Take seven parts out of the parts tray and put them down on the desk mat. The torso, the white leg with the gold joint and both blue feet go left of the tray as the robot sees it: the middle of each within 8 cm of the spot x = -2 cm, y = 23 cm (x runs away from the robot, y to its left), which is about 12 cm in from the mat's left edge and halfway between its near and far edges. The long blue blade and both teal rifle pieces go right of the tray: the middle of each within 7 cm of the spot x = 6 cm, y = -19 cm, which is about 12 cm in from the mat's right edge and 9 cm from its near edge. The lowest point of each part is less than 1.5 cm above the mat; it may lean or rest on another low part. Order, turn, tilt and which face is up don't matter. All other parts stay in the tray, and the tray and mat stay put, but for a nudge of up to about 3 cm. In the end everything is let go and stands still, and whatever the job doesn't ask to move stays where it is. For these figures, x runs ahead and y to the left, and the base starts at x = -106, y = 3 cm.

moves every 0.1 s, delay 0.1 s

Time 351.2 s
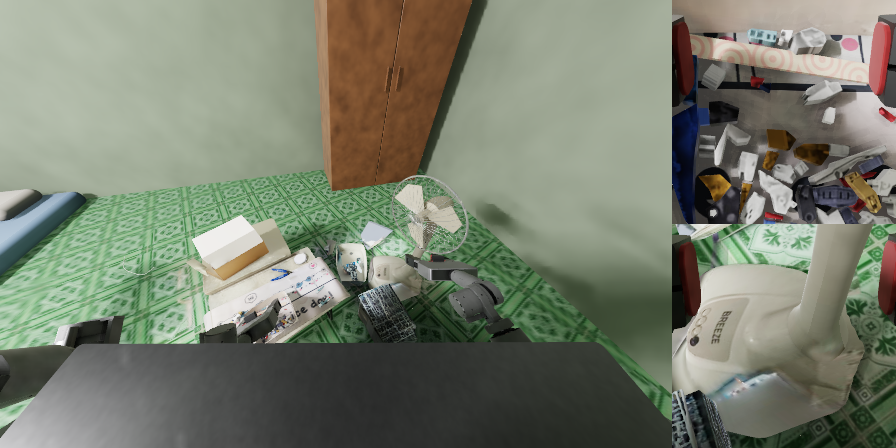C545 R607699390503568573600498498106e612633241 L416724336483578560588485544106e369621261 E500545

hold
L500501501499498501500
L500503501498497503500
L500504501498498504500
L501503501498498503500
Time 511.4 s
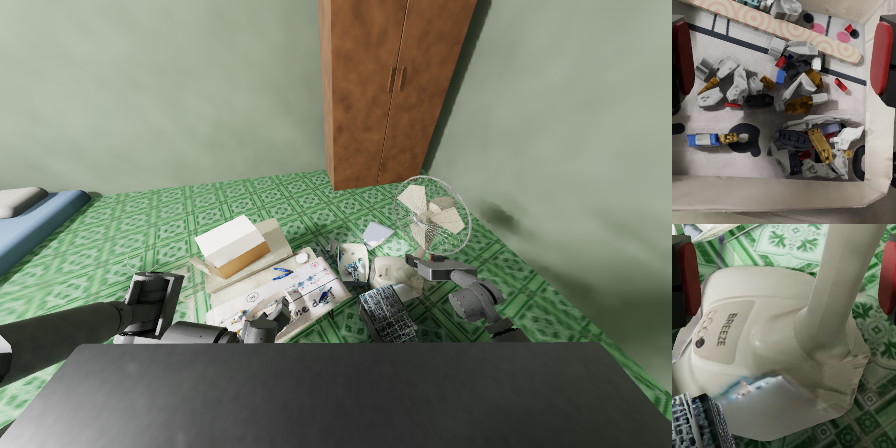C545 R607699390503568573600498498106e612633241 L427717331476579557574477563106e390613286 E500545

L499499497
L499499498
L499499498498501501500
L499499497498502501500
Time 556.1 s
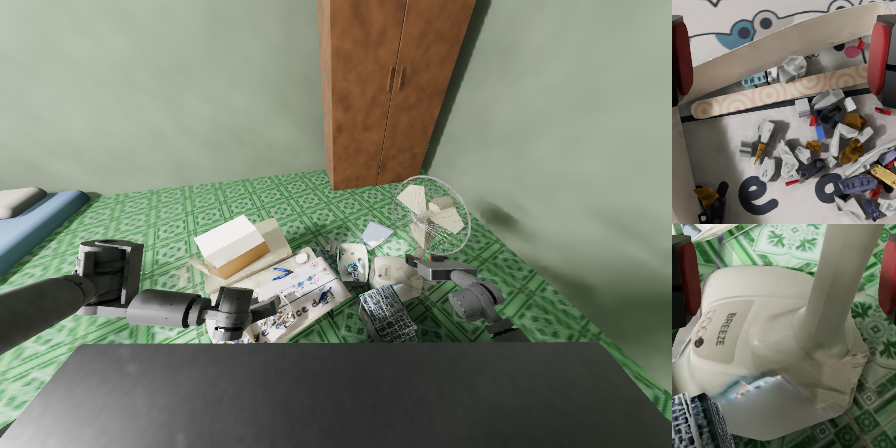C545 R607699390503568573600498498106e612633241 L416713339479585549594504533106e376597297 E500545

L507501505499494500500
L506501505499494499500
L505501504499495499500
L504501504499496500500
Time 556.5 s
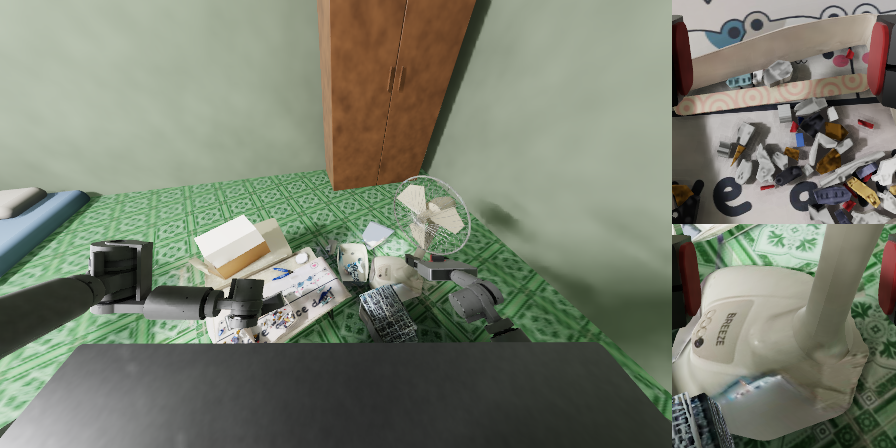C545 R607699390503568573600498498106e612633241 L418714341476586546591504541106e381598298 E500545

L505501503500496500500
L504501502500497500500
L503501502499497500500
L503500503499497500500
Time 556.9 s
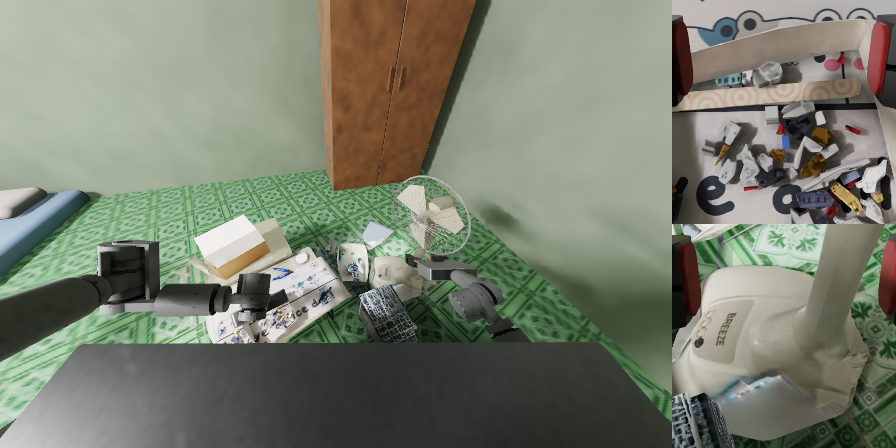C545 R607699390503568573600498498106e612633241 L420714343473586544589504546106e385599298 E500545

L503500503500497500500
L502501502
L503501502500498500500
L503501502499497499500
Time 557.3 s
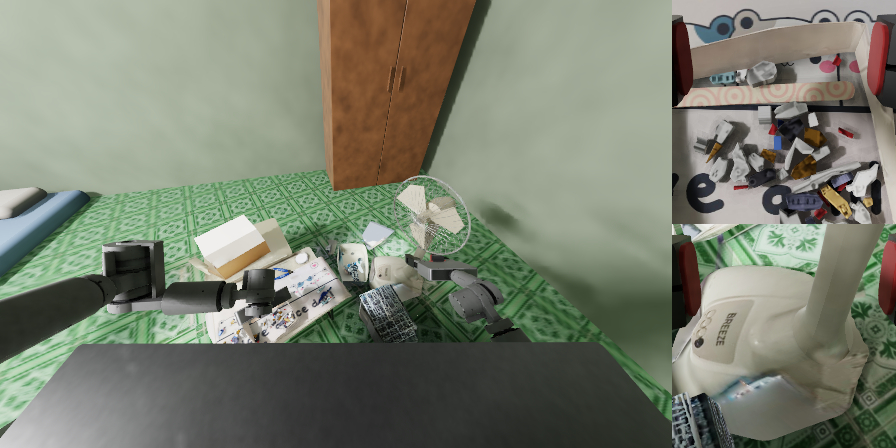C545 R607699390503568573600498498106e612633241 L421714344472586542587505549106e387599298 E500545

L502501502499497499500
L502500502500497500500
L503500502
L504500502500498500500
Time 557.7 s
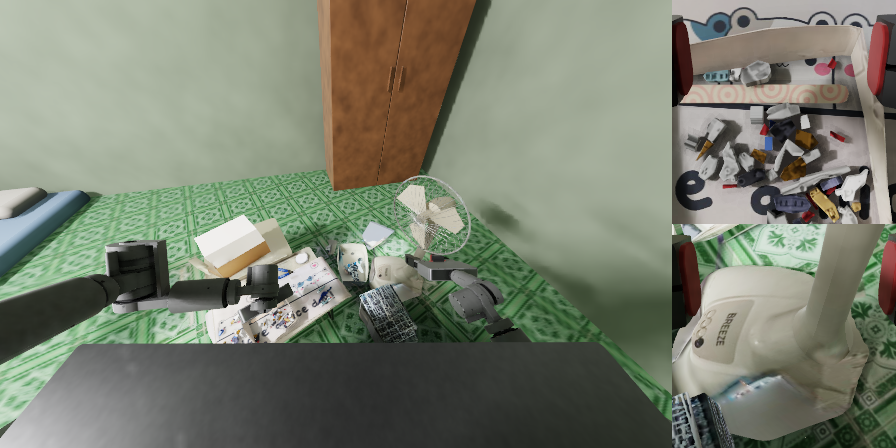C545 R607699390503568573600498498106e612633241 L422715345470587541585504553106e390599299 E500545

L502501502499497500500
L503501502499497499500
L502500502
hold
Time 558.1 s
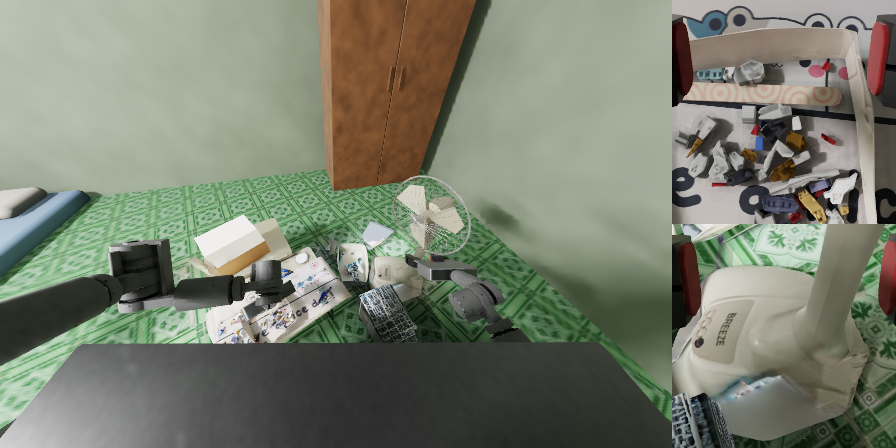C545 R607699390503568573600498498106e612633241 L423715345469587539583504556106e392600299 E500545

hold
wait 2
L497501495500499500500
L494502489500497500500
L493501488500496500500
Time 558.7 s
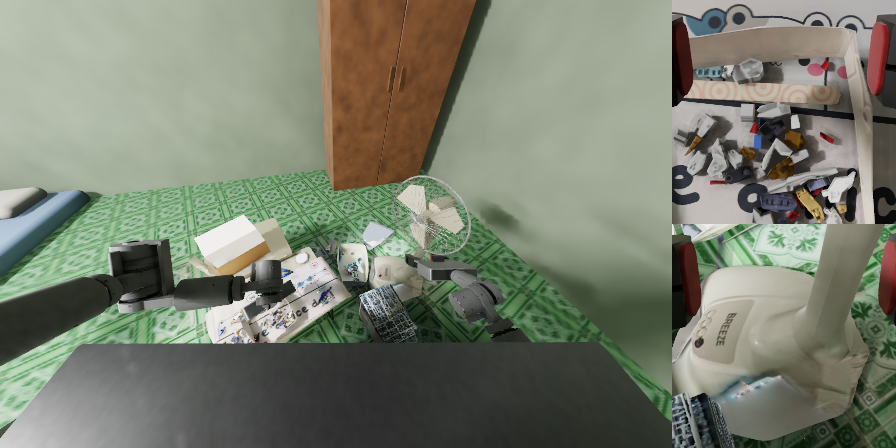C545 R607699390503568573600498498106e612633241 L423715345469587539582504557106e392600299 E500545

L495500493
L496505494
L496509492
L496508493
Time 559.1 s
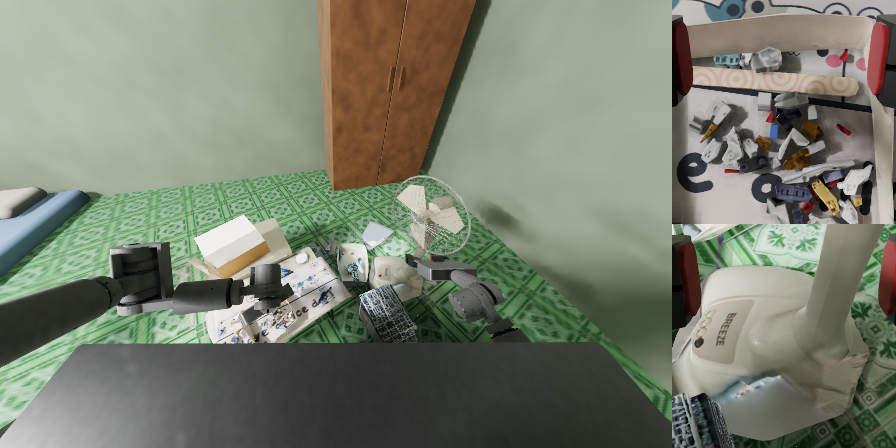C545 R607699390503568573600498498106e612633241 L421716341468587537581504559106e391601298 E500545

L498510497
L499513499
L500510499
L501507500
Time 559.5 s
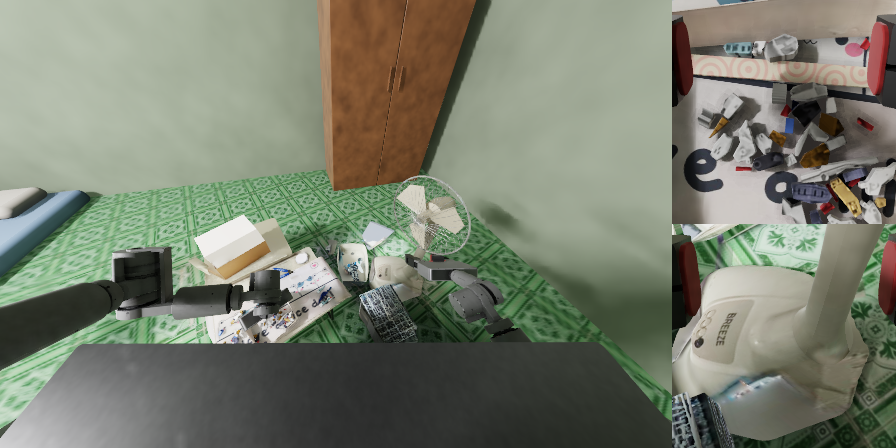C545 R607699390503568573600498498106e612633241 L419721339468587537581505559106e391603296 E500545

L502507501
L505505503
L506502504
L507501504
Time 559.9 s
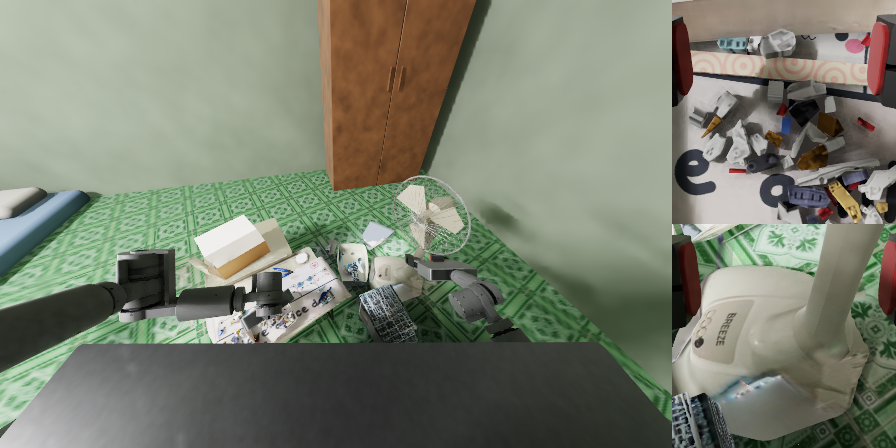C545 R607699390503568573600498498106e612633241 L420723340468587537580505559106e392604295 E500545

L507500504
L507500505
L507500505
L508500504
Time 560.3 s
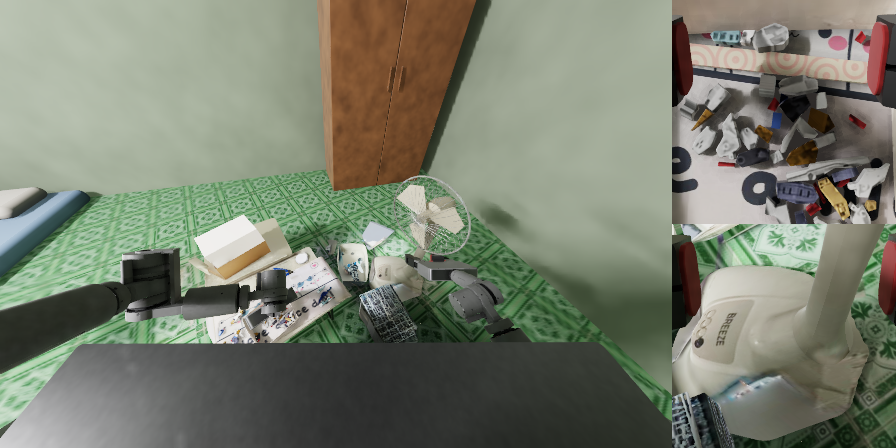C545 R607699390503568573600498498106e612633241 L423723341467587537580505560106e395604296 E500545

L508500504
L507500504
L507500505
L507500504
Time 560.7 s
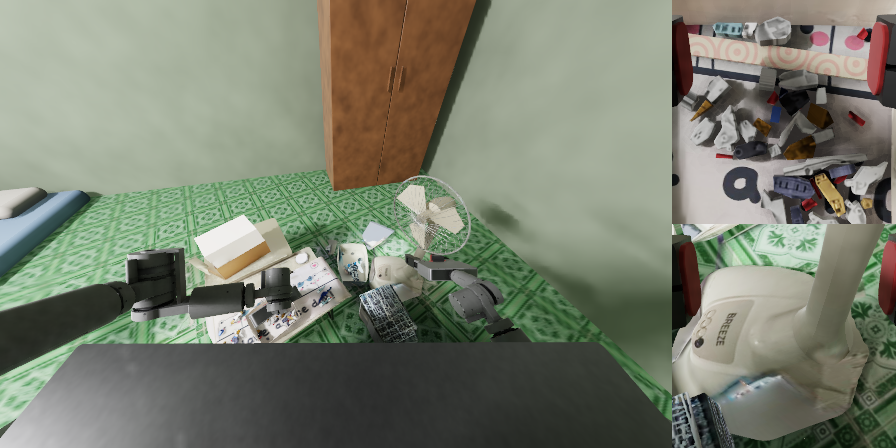C545 R607699390503568573600498498106e612633241 L426724343467587537580505560106e398604296 E500545

L507500504
L505500503
L504500502
L503500502
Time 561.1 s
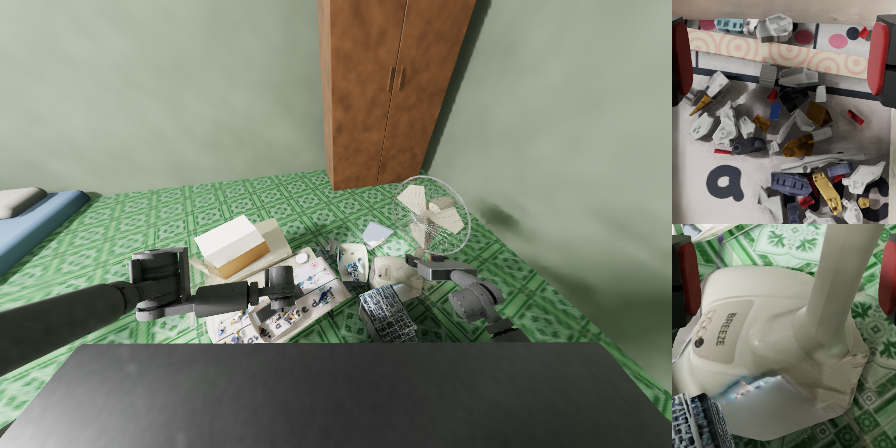C545 R607699390503568573600498498106e612633241 L428724344468587537580505560106e400604296 E500545

hold
L498498499
L495496497
L496492497
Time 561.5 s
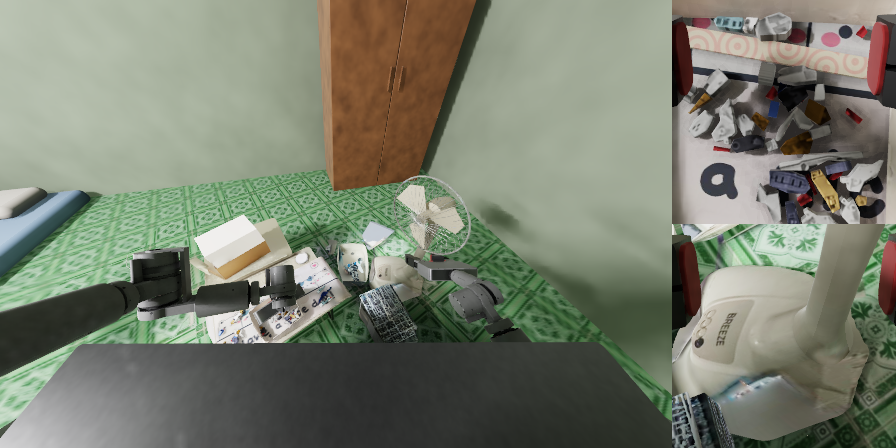C545 R607699390503568573600498498106e612633241 L429723345468587537581504559106e401604296 E500545

L497488498
L498488499
L497488499
L496487499
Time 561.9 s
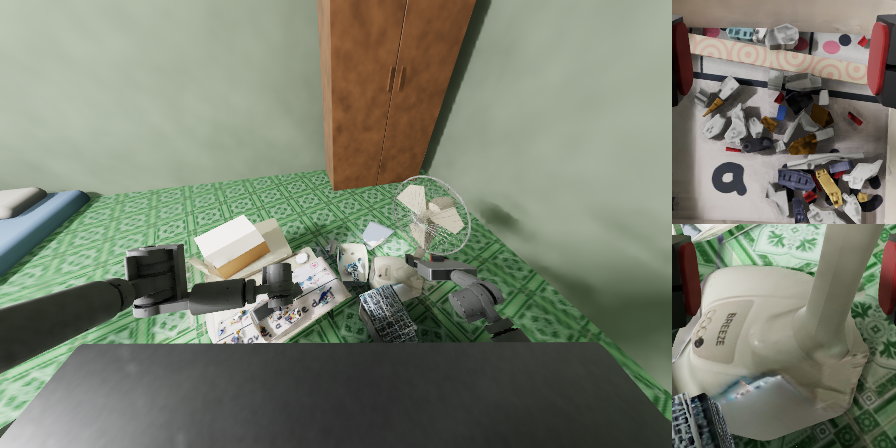C545 R607699390503568573600498498106e612633241 L428718344468587538581504558106e398603297 E500545

L497490499e496500499
L499496499e499503498
hold
hold
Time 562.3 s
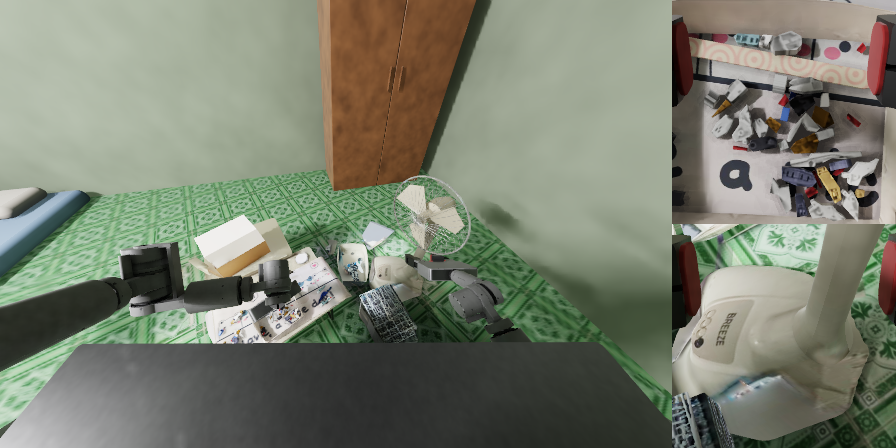C545 R607699390503568573600498498106e612633241 L428715344469587537581504559106e396602298 E500545

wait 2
L495499496501504500500
L491498492502507499500
L489499491502507499500
L489499491501507499500
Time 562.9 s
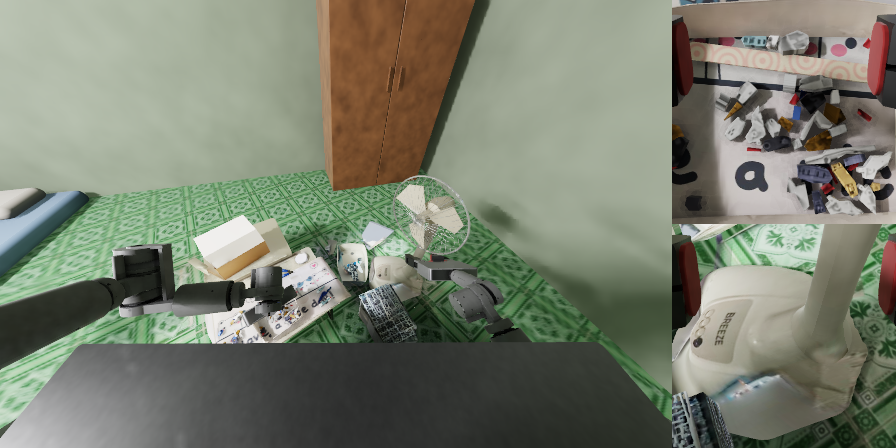C545 R607699390503568573600498498106e612633241 L425714341472587541584503553106e391602297 E500545

L491499493501506499500
L492499493501505499500
L491498492501506499500
L489498491501508499500
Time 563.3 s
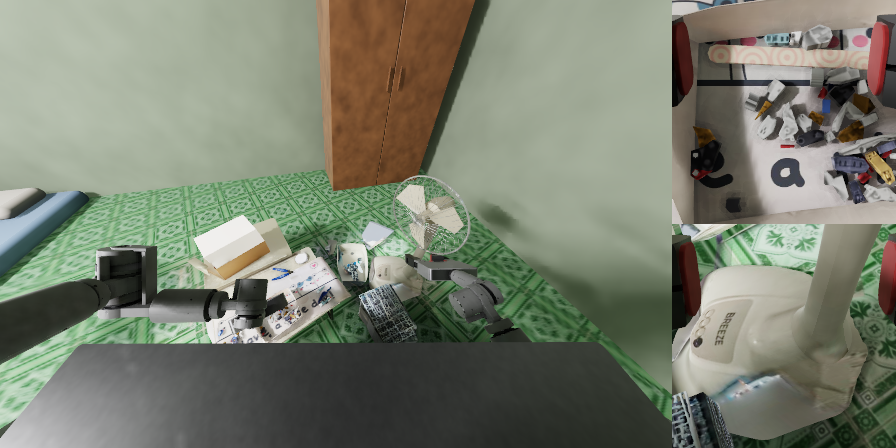C545 R607699390503568573600498498106e612633241 L421714337477587544589501545106e382600296 E500545

L489498490502508499500
L492499493501505499500
L492499493501505499500
L491498491501507498500
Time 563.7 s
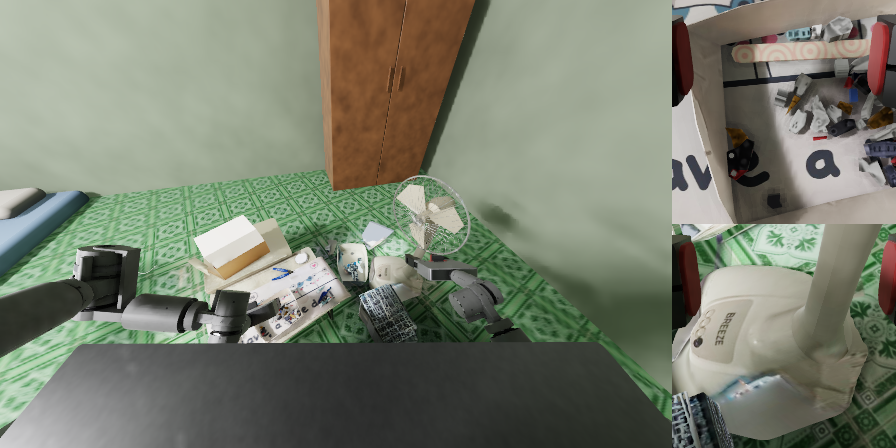C545 R607699390503568573600498498106e612633241 L417713334482586548593499536106e372598294 E500545

L490498491501508498500
L489498492501507499500
L491499494501505499500
L492499493501506499500
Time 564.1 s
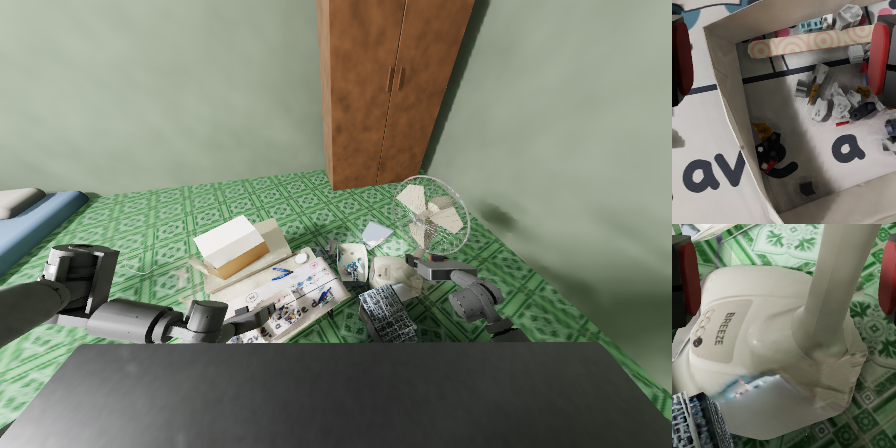C545 R607699390503568573600498498106e612633241 L413713330490586550596496526106e363594291 E500545

L490498491501507498500e482484497
L490498492501507498500e481482496
L490498492501507498500
L491499493501506499500
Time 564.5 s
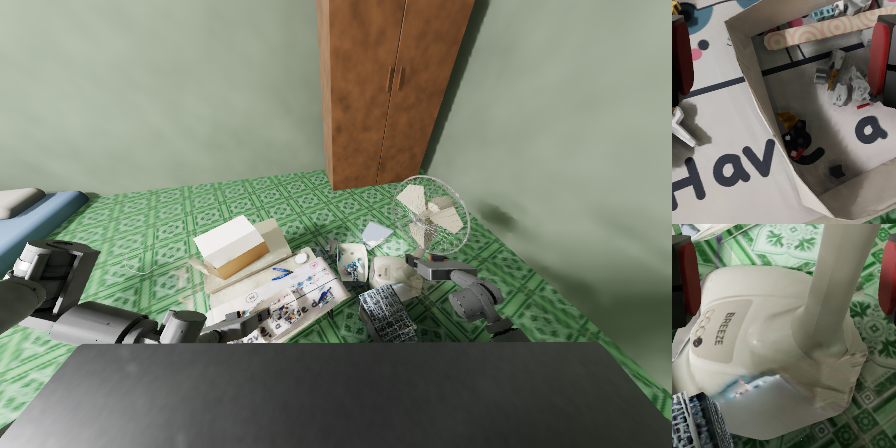C545 R607699390503568573600498498106e612633241 L409712326497585552598493517106e354588289 E500545

L492498494501506499500
L491498492501507498500
L491498492501507498500
L490498491501507498500e482483488
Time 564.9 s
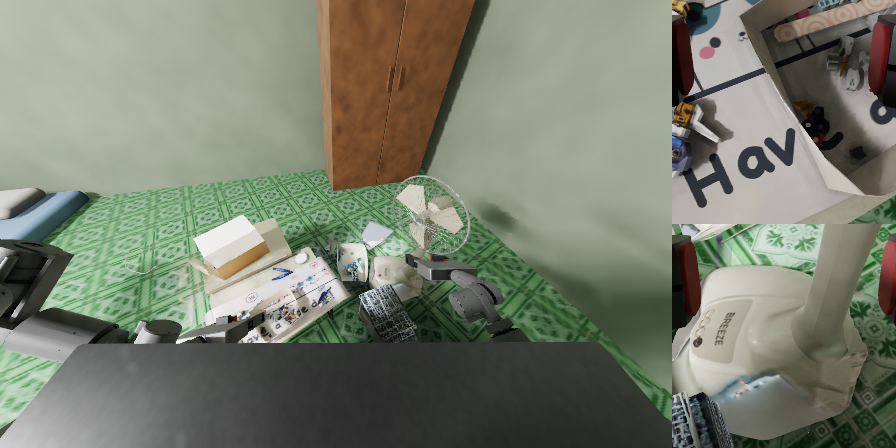C545 R607699390503568573600498498106e612633241 L405712323504585553599491507106e346582284 E500545

L492498494501506499500
L493500493501505499500
L492501491500506497500
L492501490500507497500
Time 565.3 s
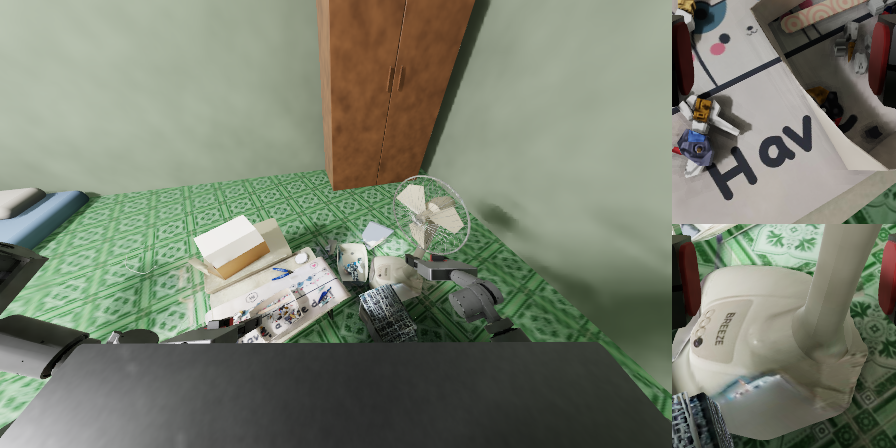C545 R607699390503568573600498498106e612633241 L402711320512584553599488497106e340575279 E500545

L492501489501507497500
L493501492500505498500e486489479
L494500493500505498500
L492501490500506498500
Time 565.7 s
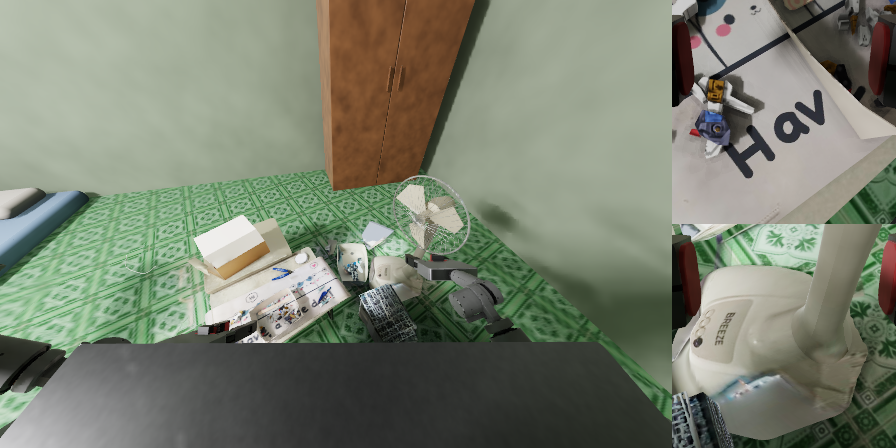C545 R607699390503568573600498498106e612633241 L398711316519583552598484488106e333568271 E500545

L491501490500507498500
L491502488500507497500
L493501492500505498500
L494501492500505498500
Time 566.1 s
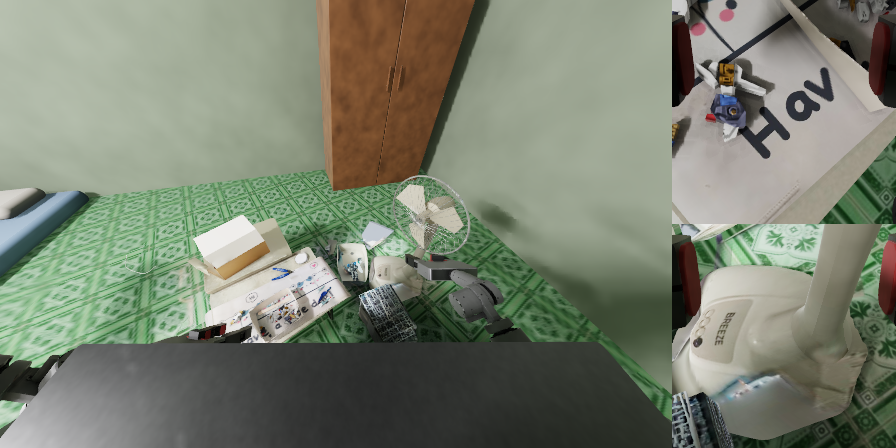C545 R607699390503568573600498498106e612633241 L395712311527582550596481479106e328563262 E500545

L492502489500507498500e492491473
L491501488500507498500e492492472
L490501488499507498500
L493502490499506498500
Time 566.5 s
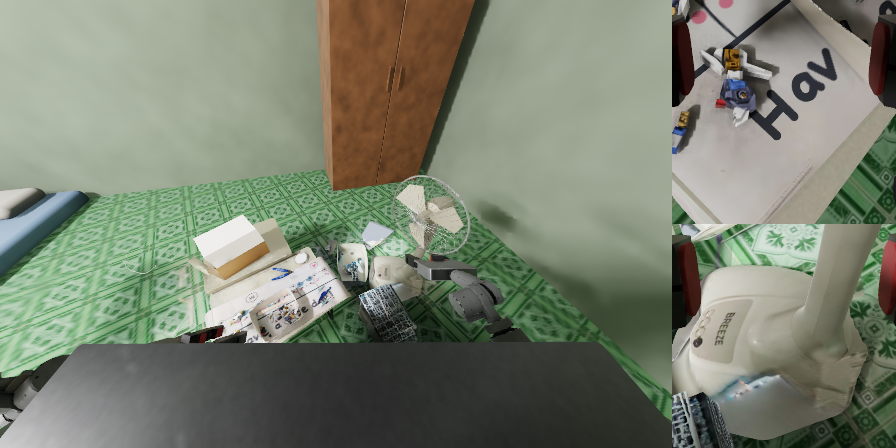C545 R607699390503568573600498498106e612633241 L392712307534581547593478471106e325560253 E500545

L495502491500506498500
L494501491500506498500
L493501490500506499500
L494501491500505499500
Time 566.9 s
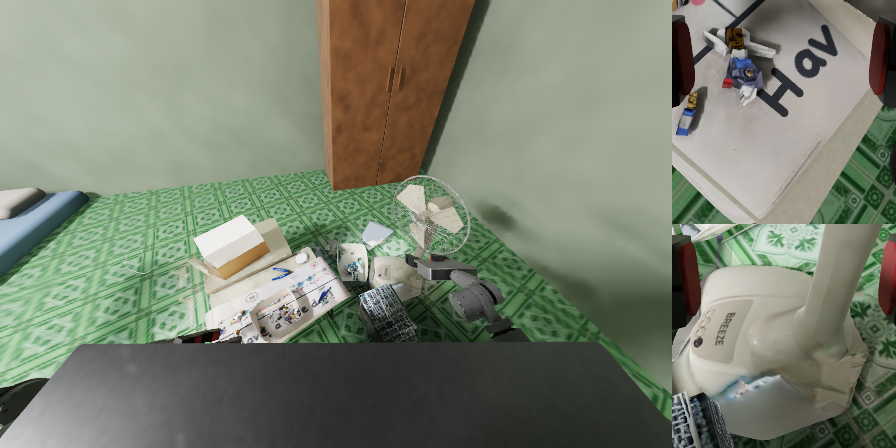C545 R607699390503568573600498498106e612633241 L389713304540580544590474464106e324558249 E500545

L496501492499505499500
L496501493499505499500
L497500496500504499500
L498500497501503499500
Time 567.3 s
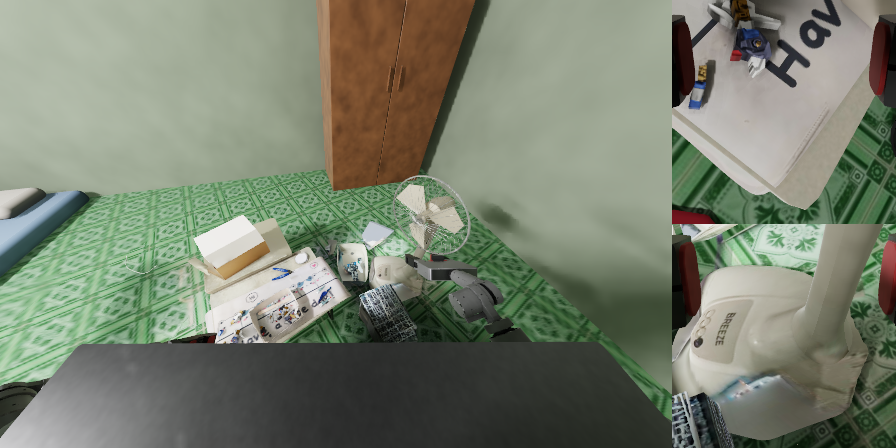C545 R607699390503568573600498498106e612633241 L385714300544581540587473459106e324557249 E500545

L497501496500503499500
L497500496500503499500
L497500495500503499500
L498500497
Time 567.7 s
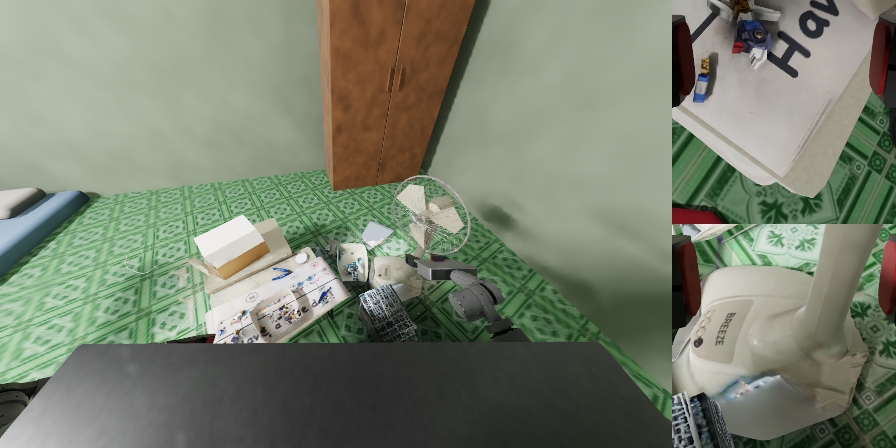C545 R607699390503568573600498498106e612633241 L384714298546580538585472456106e325557251 E500545

L498501498500502499500
L498501498
L499500497499502499500
L498500497
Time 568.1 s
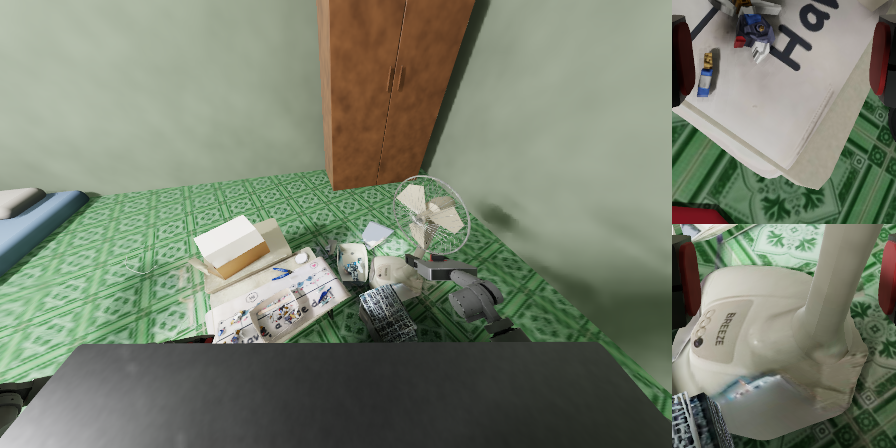C545 R607699390503568573600498498106e612633241 L383714297548579537584471454106e325558253 E500545

L498500498500502500500
L498500498
L498500498500502499500
L498501498
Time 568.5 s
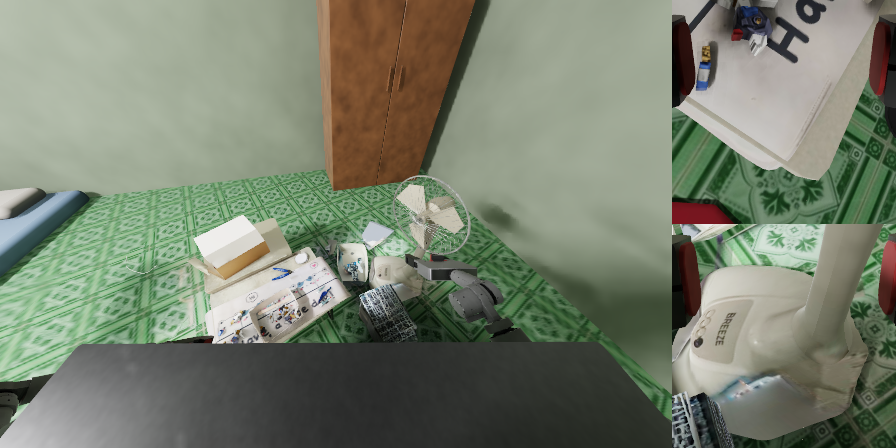C545 R607699390503568573600498498106e612633241 L382714296550579535582470452106e325557254 E500545

L499501497500502499500
L498500498
L499500498e499500496
hold
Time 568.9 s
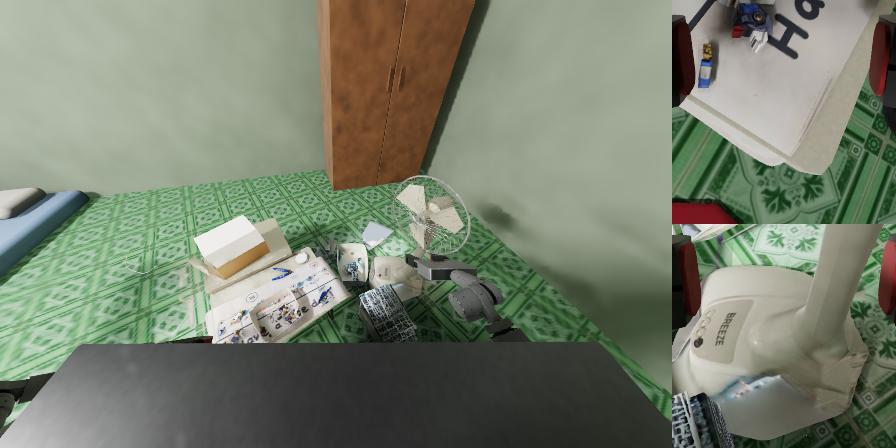C545 R607699390503568573600498498106e612633241 L381714296552579534581469449106e326558256 E500545

hold
hold
hold
L502505498
L505509496
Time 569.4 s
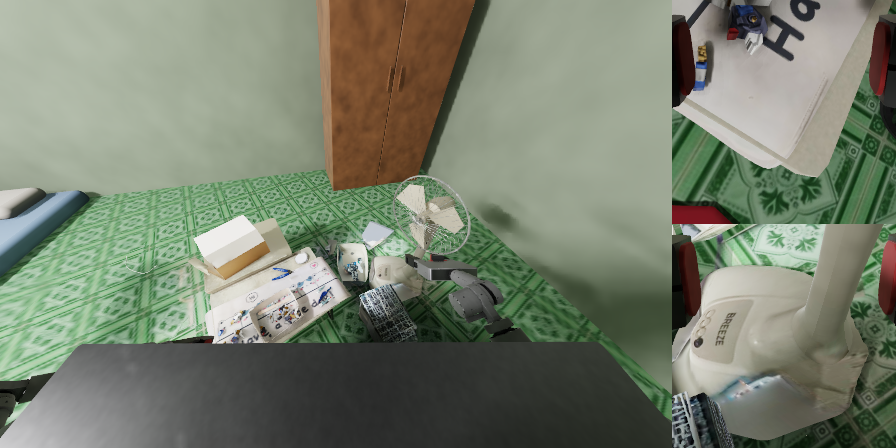C545 R607699390503568573600498498106e612633241 L382714295552578534580469449106e325559255 E500545

L505510495
L505510494
L506511493
L506510494
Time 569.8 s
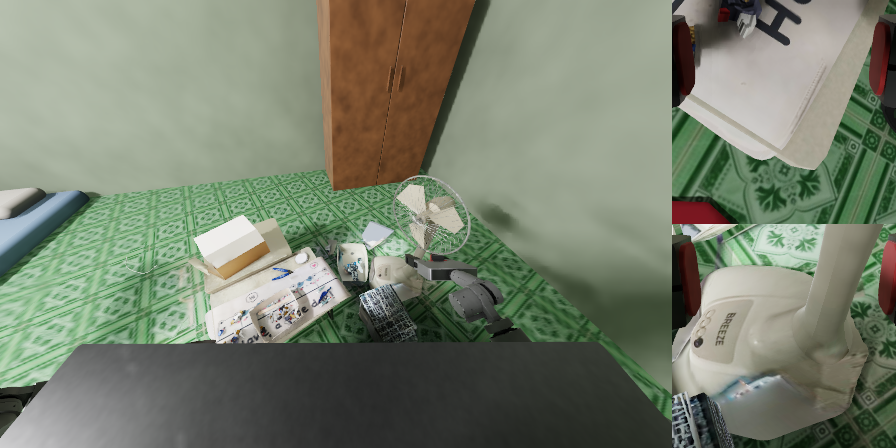C545 R607699390503568573600498498106e612633241 L384718293552579534581469450106e326563256 E500545

L503509497
L501509499
L501507500
L501505501
